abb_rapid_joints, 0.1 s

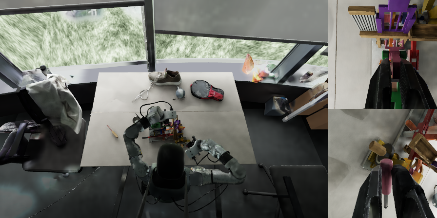R joints -41 -108 38 -40 20 -13 43, 191 -115 148, 17 53 -83, 67 56 49, 12. L joints -113 47 -84 15 -55 51 -58, 322 20 172, 5 -42 -90, -99 -12 0, 9. Camera -92 37 1154, 46 1 -89, 7 -100 2
T_ROB_R: MoveAbsJ [-41.2,-108.2,37.7,-39.9,20.2,-13.0,43.1], vmax, fine, tool0;
T_ROB_R: g_MoveTo 12.0;
T_ROB_L: MoveAbsJ [-112.5,46.7,-84.2,14.6,-55.2,50.7,-57.8], vmax, fine, tool0;
T_ROB_L: g_MoveTo 8.6;

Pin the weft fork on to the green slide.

T_ROB_R: MoveAbsJ [-43.6,-99.7,36.4,-35.1,15.7,-20.6,44.6], vmax, fine, tool0;
T_ROB_R: g_MoveTo 0.0;
T_ROB_L: g_MoveTo 0.0;
